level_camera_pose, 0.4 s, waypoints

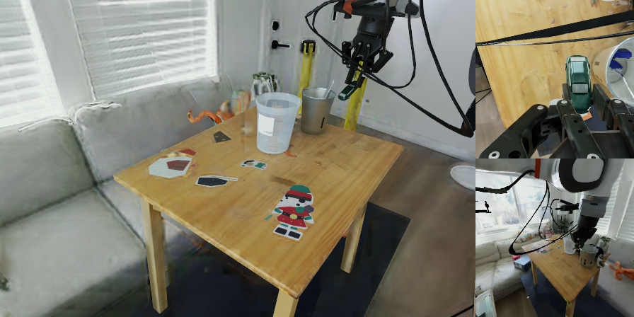R 310 244 798, -22 97 -13, -58 -3 81, 30. Camera 420, 0 52 85, 100 0 0
R577561450478597487442497581030

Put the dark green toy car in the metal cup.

R563556462514598512435500576000
